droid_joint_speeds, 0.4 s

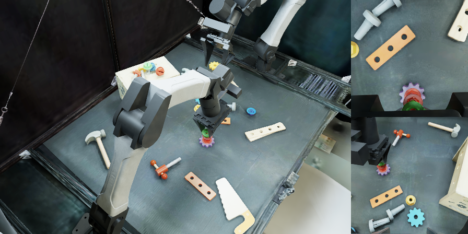R joints -14 66 54 -35 -20 -20, 85 -177 157, -4 72 -70, 100 5 -1, 58. L joints -16 120 98 -49 2 3, -24 26 59, -4 -31 -95, -99 11 1, 30. Camera -329 597 833, 41 -54 -74, -79 -61 0

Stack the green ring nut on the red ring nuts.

[0.00, 0.00, 0.00, 0.00, 0.00, 0.00, 0.21, 0.00, -0.01, -0.01, 0.01, 0.00, 0.00, 1.00]
